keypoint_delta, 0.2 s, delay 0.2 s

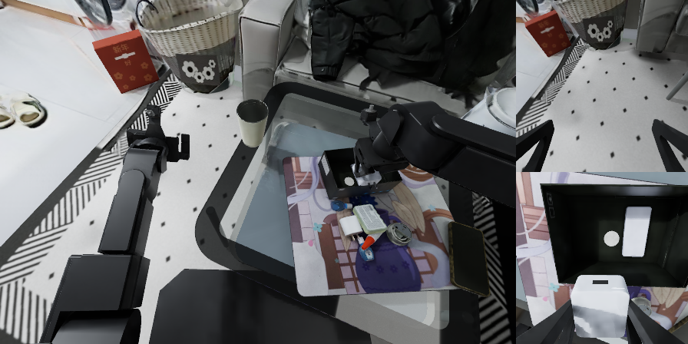R 262 459 265, -2 100 -2, 99 2 16, 44. L -247 509 400, -9 54 84, 99 15 1, 99. Base. Camera 581, 1 87 49, 100 -2 0

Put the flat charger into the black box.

R487514542515502511491499507
